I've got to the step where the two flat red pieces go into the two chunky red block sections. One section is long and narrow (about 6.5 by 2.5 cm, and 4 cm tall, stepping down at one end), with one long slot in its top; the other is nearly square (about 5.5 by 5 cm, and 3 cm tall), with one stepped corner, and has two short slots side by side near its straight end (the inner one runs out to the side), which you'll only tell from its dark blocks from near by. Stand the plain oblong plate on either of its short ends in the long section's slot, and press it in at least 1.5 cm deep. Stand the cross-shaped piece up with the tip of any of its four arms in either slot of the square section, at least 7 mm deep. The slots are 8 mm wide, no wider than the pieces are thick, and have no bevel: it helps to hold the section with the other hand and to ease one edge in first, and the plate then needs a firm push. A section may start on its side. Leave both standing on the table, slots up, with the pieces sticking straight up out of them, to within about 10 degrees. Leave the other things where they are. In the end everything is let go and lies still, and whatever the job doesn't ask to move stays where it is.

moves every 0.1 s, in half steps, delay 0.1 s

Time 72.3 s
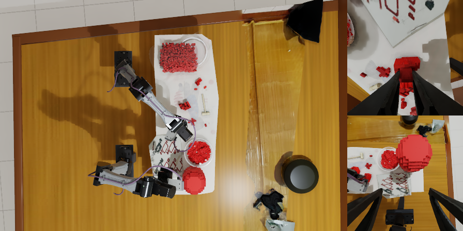C592 R488929165546589500500500400090 L490984234500600498408501539023

L490530514508500510490
L487544518512500512490
L483556520514500514490
L477568523518500517490
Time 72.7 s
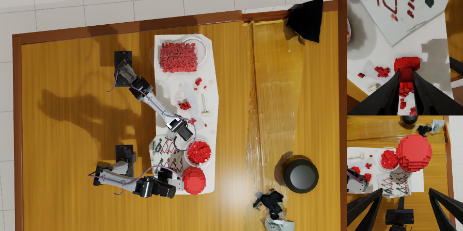C592 R488929165546589500500500400090 L490985234499600499408500539023

L481564521516500516490
L481564521516500516490
L481564521516500516490
L481566521516500516490
L481566521516500516490
L481566521516500516490
L479568521516500516490
L481568521516500516490
L479568521516500516490
L479568521516500516490
L479570521516500516490
L479570521516500516490
L479570521516500516490
L479570521516500516490
L479572521516500516490
L479572521516500516490
L479572523516500516490
L479572523516500516490
L479574523516500516490
L479574523516500516490
L477574523516500516490
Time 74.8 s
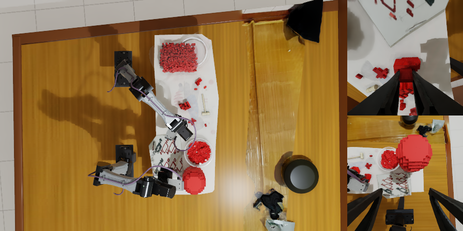C592 R488929165546589500500500400090 L490985235499600499408499539023

L477574523516500516490
L486548512510500510490
L498522502504500504490
L504502494498500500490
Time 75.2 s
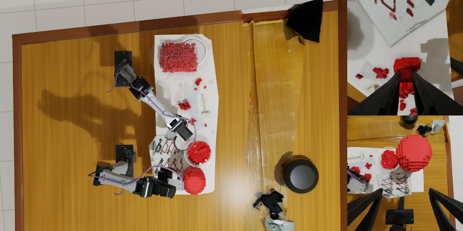C592 R488929165546589500500500400090 L490986235499600498408500539023

L510482488494500494490
L510484488494500494490
L510484488494500494490
L508488490496500496490
L506490492
L506492492
